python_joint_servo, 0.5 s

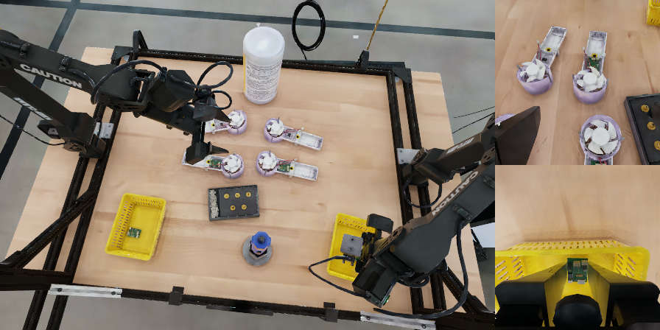R joints 54 100 62 -52 -1 68, -237 -293 43, 2 -2 -100, -97 23 -2, 22. L joints -1 78 51 -14 -4 -2, -1 68 177, 5 -76 -65, -100 -6 -1, 79. Camera -317 -8 790, 37 2 -93, 9 -100 1
right.servo_j([0.945, 1.751, 1.074, -0.907, -0.024, 1.188])
right.gripper.move(0.022)
left.servo_j([-0.013, 1.361, 0.896, -0.242, -0.068, -0.031])
left.gripper.move(0.079)

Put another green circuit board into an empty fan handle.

right.servo_j([0.613, 1.572, 1.076, -1.093, -0.014, 0.854])
right.gripper.move(0.012)
left.gripper.move(0.080)
